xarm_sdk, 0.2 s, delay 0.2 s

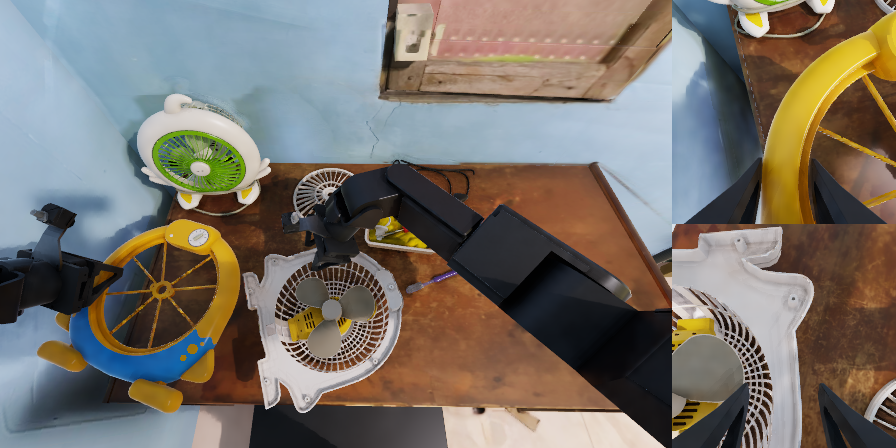R 461 78 94, -19 52 -83, 96 28 -5, 53. L 396 408 168, 52 -15 -84, -28 -96 0, 36. Base. Camera 219 24 622, 51 2 -86, 1 -100 -1
right.set_servo_cartesian([460.6, 77.7, 93.5, -176.6, -33.5, 104.3])
right.set_gripper_position(451)
left.set_servo_cartesian([396.1, 408.1, 168.3, -179.9, -32.8, -16.1])
left.set_gripper_position(304)
base.move(0.0, 0.0, 0.0)

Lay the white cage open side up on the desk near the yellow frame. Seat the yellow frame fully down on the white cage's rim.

right.set_servo_cartesian([460.3, 64.8, 141.5, -177.7, -35.0, 101.8])
right.set_gripper_position(495)
left.set_servo_cartesian([396.6, 401.0, 168.1, -179.9, -32.8, -19.0])
left.set_gripper_position(0)
base.move(0.0, 0.0, 0.1)
